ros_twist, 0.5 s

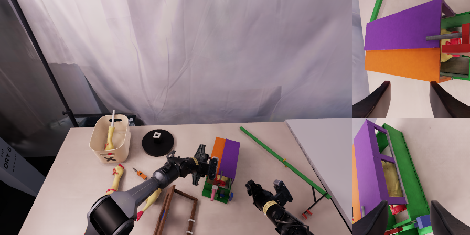R 241 -254 149, 76 7 -64, -52 -52 -68, 45. L 350 -82 182, 44 -57 -69, -72 23 -65, 44. Camera -63 51 894, 70 -1 -71, -3 -100 -2

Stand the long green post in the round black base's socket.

right_twist: {linear: {x: 0.006, y: -0.093, z: 0.063}, angular: {x: 0.22, y: 0.16, z: -0.67}}
right_gripper: {position: 0.045}
left_twist: {linear: {x: 0.057, y: 0.008, z: 0.025}, angular: {x: 0.00, y: -0.72, z: 0.00}}
left_gripper: {position: 0.045}
